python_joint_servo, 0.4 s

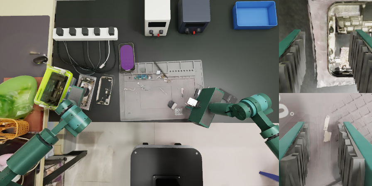R joints -58 97 82 -38 10 59 -42, 469 -73 25, 12 24 -96, 89 -45 0, 20. L joints 51 69 -39 -59 -30 83 -118, 466 453 47, 7 26 -96, 96 -29 0, 30. Camera 421 140 814, 13 3 -99, 1 -100 -3
right.servo_j([-1.008, 1.698, 1.439, -0.661, 0.167, 1.023, -0.726])
right.gripper.move(0.020)
left.servo_j([0.895, 1.207, -0.673, -1.025, -0.515, 1.454, -2.060])
left.gripper.move(0.030)

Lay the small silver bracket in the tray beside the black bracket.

right.servo_j([-1.001, 1.699, 1.445, -0.632, 0.167, 1.003, -0.736])
left.gripper.move(0.029)
